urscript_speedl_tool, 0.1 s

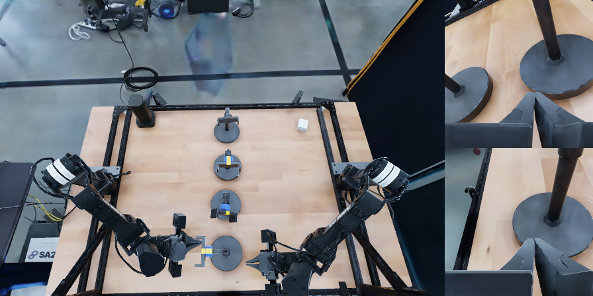R 85 842 -13, -82 58 -3, 0 4 100, 0. L -83 854 51, 88 46 9, -8 35 -93, 0. Camera 923, 0 91 42, 100 0 0

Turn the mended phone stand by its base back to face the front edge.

speedl(in_tool([-0.071, -0.017, 0.036, -0.02, 0.02, -0.05]), a=5) # right
rq_move(254) # right
speedl(in_tool([-0.047, -0.007, 0.052, -0.15, -0.19, -0.55]), a=5) # left
rq_move(255) # left
